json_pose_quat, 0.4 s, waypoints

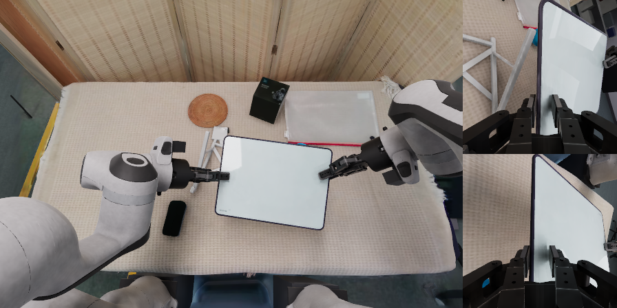R 352 -250 200, -19 68 -71, -18 69 70, 23. L 342 41 189, 17 -80 -57, -29 -59 75, 19. Camera 134 -11 867, 37 3 -93, 4 -100 -2
{"right": {"position": [0.352, -0.250, 0.200], "rotation": [0.054, 0.118, -0.918, -0.376], "gripper": 0.023}, "left": {"position": [0.342, 0.041, 0.189], "rotation": [0.441, 0.881, -0.094, 0.143], "gripper": 0.019}}

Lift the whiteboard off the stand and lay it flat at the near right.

{"right": {"position": [0.337, -0.370, 0.164], "rotation": [0.136, 0.158, -0.894, -0.397], "gripper": 0.000}, "left": {"position": [0.276, -0.086, 0.158], "rotation": [0.421, 0.903, -0.004, 0.092], "gripper": 0.000}}
